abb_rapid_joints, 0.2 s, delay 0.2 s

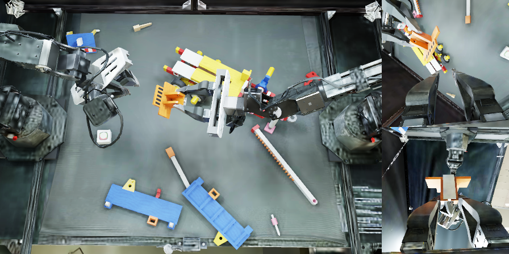R joints 9 -3 35 50 -27 132, -10 33 245, 18 95 -24, -98 16 -11, 26. L joints -8 -28 24 13 61 56, 7 141 270, 11 -54 -84, -35 77 -54, 21. Camera -362 5 993, 35 0 -93, 1 -100 0
T_ROB_R: MoveAbsJ [9.0,-3.4,35.3,50.2,-26.6,132.0], vmax, fine, tool0;
T_ROB_R: g_MoveTo 26.2;
T_ROB_L: MoveAbsJ [-7.8,-27.9,24.5,12.8,60.7,56.0], vmax, fine, tool0;
T_ROB_L: g_MoveTo 21.4;

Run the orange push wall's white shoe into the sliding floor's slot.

T_ROB_R: MoveAbsJ [18.2,2.1,39.5,58.3,-55.0,141.2], vmax, fine, tool0;
T_ROB_R: g_MoveTo 0.0;
T_ROB_L: MoveAbsJ [-8.7,-24.2,20.7,15.7,59.5,72.7], vmax, fine, tool0;
T_ROB_L: g_MoveTo 20.9;
